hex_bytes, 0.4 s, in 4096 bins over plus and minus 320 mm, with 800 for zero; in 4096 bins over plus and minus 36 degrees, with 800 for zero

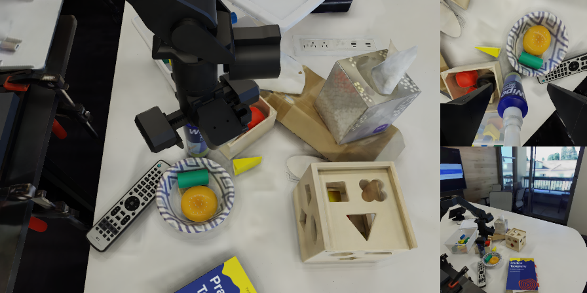R -29 465 266, 1 100 -3, -85 -1 -52, 77. Camera 614, 0 89 46, 100 0 0

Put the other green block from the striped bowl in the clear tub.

8B68A59BF7E085ABF81C0
